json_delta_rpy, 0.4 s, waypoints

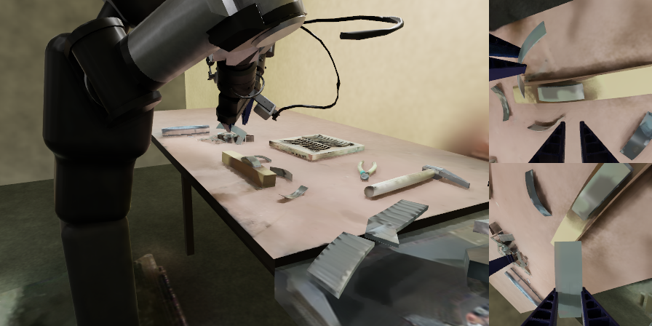R 312 -16 140, 30 56 -77, -71 -41 -57, 22. L 381 35 142, -37 -36 -85, 17 88 -45, 15. Camera -108 -840 328, 47 83 -30, 87 -49 0

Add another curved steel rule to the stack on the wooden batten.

{"right": {"position": {"x": 22.4, "y": -10.9, "z": -17.1}, "rotation": {"roll": -11.9, "pitch": 9.7, "yaw": -15.8}, "grip": 0.00}, "left": {"position": {"x": 27.3, "y": 23.1, "z": -41.6}, "rotation": {"roll": 4.7, "pitch": -18.9, "yaw": -8.1}, "grip": 0.40}}
